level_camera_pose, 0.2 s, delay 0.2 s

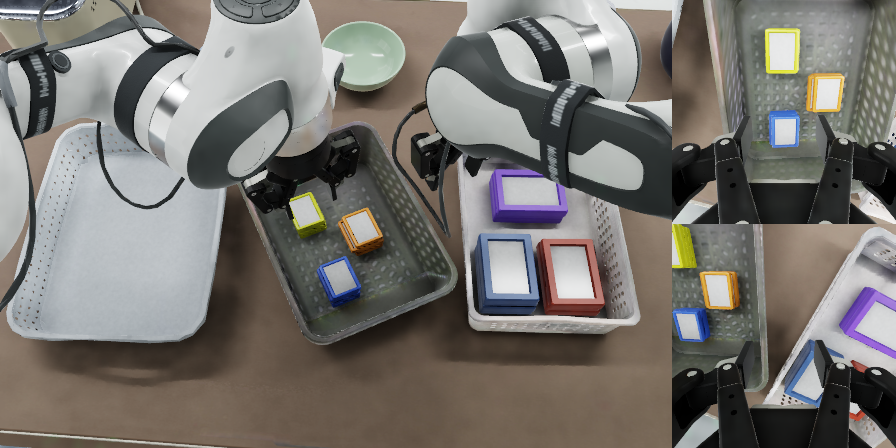R 141 714 464, -8 100 -4, 91 9 41, 56. L -38 717 428, 8 100 4, 91 -9 40, 56. Camera 858, -1 88 48, 100 1 0
R535678366492600496591509541056 L490679357508600504591491540056

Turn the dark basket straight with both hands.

R525691370486599494591515539056 L476688349514599506591485539057
